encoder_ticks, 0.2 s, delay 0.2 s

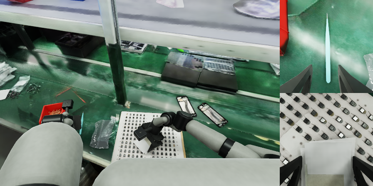R joints -5 26 -43 -101 -38 0 -79, 345 50 36, -34 45 -83, 81 59 -1, 75. L joints 23 24 26 -121 15 65 -13, 440 400 66, 54 9 -84, 16 -99 0, 38. Torso joints 680. Base. Camera 63 60 683, 69 2 -72, 1 -100 -1
1996,2347,1558,899,1611,2052,1152,75,2306,2321,2341,676,2219,2790,1898,38,680,0,0,2048

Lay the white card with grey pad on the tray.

1996,2337,1558,920,1606,2038,1159,90,2306,2321,2341,676,2219,2790,1898,38,680,0,0,2048
